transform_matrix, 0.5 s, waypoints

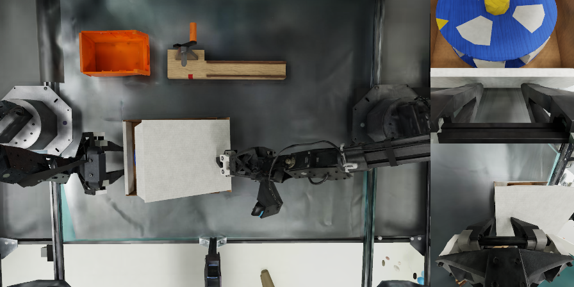R -88 -36 68, 0 62 -78, -5 78 62, 44. L -94 239 31, 1 -65 -76, -100 -2 1, 44. Camera -22 5 864, -3 -1 -100, 0 -100 1
right matrix: -0.999 -0.054 0.003 -0.088 -0.041 0.781 0.623 -0.036 -0.036 0.622 -0.782 0.068; gripper: 0.044
left matrix: 0.024 -1.000 0.008 -0.094 -0.758 -0.023 -0.652 0.239 0.652 0.009 -0.758 0.031; gripper: 0.044

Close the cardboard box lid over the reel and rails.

right matrix: -1.000 -0.027 -0.010 -0.086 -0.028 0.837 0.547 -0.020 -0.006 0.547 -0.837 0.064; gripper: 0.045
left matrix: 0.022 -1.000 0.008 -0.094 -0.758 -0.022 -0.652 0.239 0.652 0.008 -0.758 0.031; gripper: 0.045
